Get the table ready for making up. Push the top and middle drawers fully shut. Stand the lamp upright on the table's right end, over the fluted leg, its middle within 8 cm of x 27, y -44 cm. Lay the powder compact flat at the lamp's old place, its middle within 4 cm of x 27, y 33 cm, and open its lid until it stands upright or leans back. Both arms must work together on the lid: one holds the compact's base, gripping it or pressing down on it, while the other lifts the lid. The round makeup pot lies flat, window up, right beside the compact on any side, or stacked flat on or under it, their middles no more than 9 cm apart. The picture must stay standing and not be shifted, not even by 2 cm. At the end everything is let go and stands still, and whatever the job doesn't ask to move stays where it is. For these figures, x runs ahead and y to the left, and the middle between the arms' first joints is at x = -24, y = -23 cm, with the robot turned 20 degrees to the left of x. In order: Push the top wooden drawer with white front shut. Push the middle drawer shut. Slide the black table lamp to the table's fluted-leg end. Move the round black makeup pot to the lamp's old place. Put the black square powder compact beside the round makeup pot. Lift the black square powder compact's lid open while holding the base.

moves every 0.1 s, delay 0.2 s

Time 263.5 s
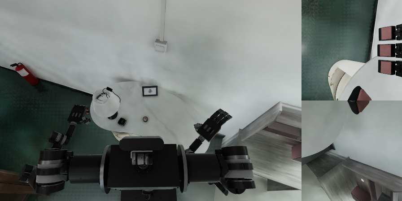C561 R607819371499533594600501501117e612815264 L350871406580547537556464425062e327802276

L530512513500499500500e530515511
L534505514e531514510
L537503514
L537501515500499499500
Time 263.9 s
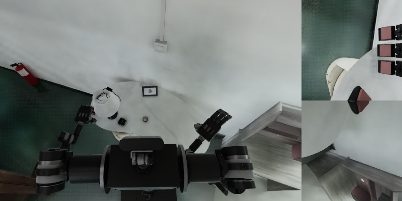C561 R607819371499533594600501501117e612815264 L360878411580547538556464425062e338808281

L536501515
L527501511
L517500507
L508500503
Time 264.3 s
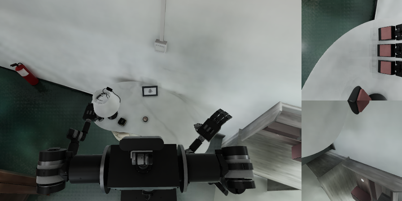C561 R607819371499533594600501501117e612815264 L376878418580546539557464426062e349812286

L502500501
hold
hold
L503502494
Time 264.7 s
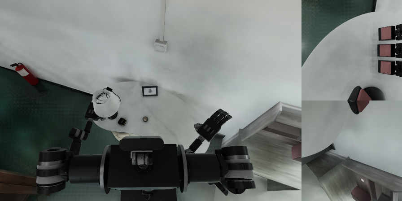C561 R607819371499533594600501501117e612815264 L377878419580546539557464426062e352813287

L505503488
L513504494
L520503502
L520501504
L518501504
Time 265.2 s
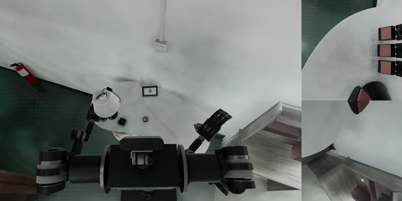C561 R607819371499533594600501501117e612815264 L383880417580546539557464426062e356813285

L515501504e519503503
L513500504e517502502
L513500504
L514500505500501500500
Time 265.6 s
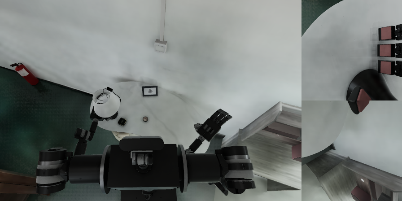C561 R607819371499533594600501501117e612815264 L389880419580546539557464426062e362814287

L516500507
L517500508500502500500
L520500509
L522500509500502500500
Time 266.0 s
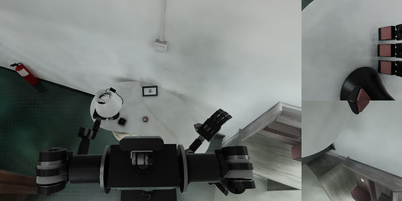C561 R607819371499533594600501501117e612815264 L396880422581546537555464425062e367815291

L524499510500503500500
L524500511500503500500
L525500510500506500500
L525499509500508500500
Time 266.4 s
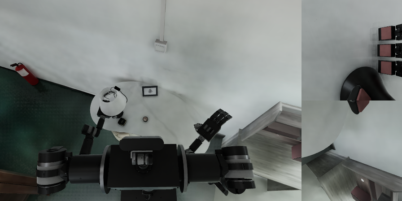C561 R607819371499533594600501501117e612815264 L404880426582547534553464423062e371814296

L519499508501508501500e499496517
L515500505501509500500e497496516
L511500503500507500500
L506500503500504501500
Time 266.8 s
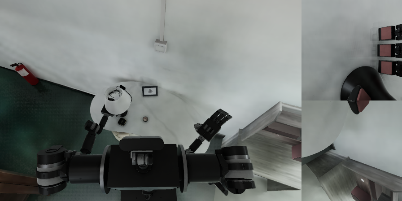C561 R607819371499533594600501501117e612815264 L415880429586545523541464416062e371812304

L503500501
hold
hold
hold
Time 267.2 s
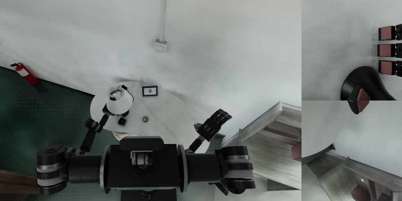C561 R607819371499533594600501501117e613815264 L417880430586546520539464415062e370811307

R498503499499498498500 L503501501500503500500
R496507499498496497500 L507501503500507500500
R491514497495492493495 L513500505500509501500
R487519495493488489495 L518500505500510501500
R487522495492486488500 L526499503500515500500
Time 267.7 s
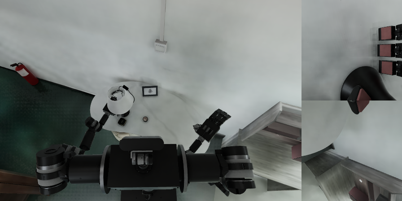C561 R606821370496536593600497506114e615814263 L420880431588546514533464413062e369810311

R486523495491485487500 L532499501500519500500
R486523494491485487493 L531499496501519501500
R486523494491485487493 L531499490501518501500
R486523494491484486500 L528500484500517501500
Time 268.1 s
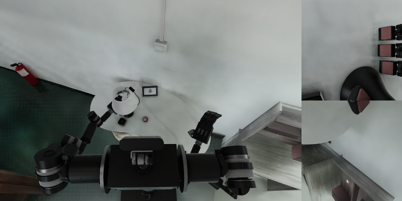C561 R598832368483551584592478532105e625811258 L433880430588546489507464407062e371803324

R487523494492484486500 L525499481500516500500
R487523495491485486493 L520499478500511500500
R486523495491485486493e515492493 L516500474500507500500
R485523495491484487500e513492493 L513500468501501500500
